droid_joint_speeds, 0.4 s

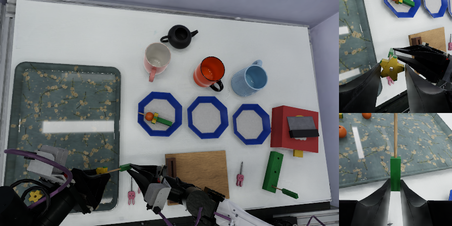R joints 63 120 52 62 -4 -16, 235 175 77, 37 92 -11, 90 -33 27, 13. L joints 16 54 47 -43 43 -4, 240 255 181, 65 -52 -56, -16 -81 57, 35. Camera 300 200 708, 15 -21 -97, -2 -98 21

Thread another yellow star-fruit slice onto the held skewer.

[0.00, 0.00, 0.00, 0.00, 0.00, 0.00, 1.00, -0.04, -0.01, -0.04, 0.04, -0.03, -0.02, 0.74]
